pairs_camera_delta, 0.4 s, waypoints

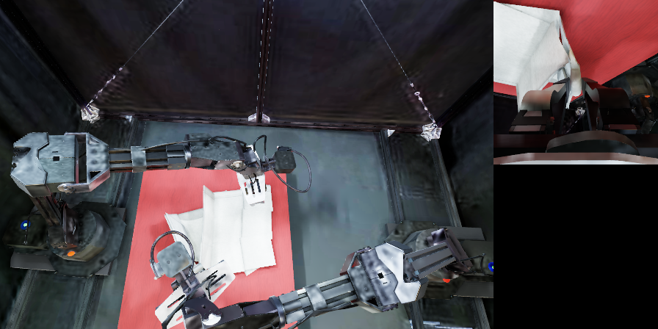R -127 234 625, -36 -6 93, -82 49 -29, 12. L 32 61 797, 28 37 88, -19 -88 43, 11. Camera 848, 1 -45 -89

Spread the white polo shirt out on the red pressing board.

R: position x=-20 y=+45 z=+42 rotation rx=-3.5 ry=-1.6 rz=-0.4 grip=-2 | L: rotation rx=+0.0 ry=+0.1 rz=-0.1 grip=-11
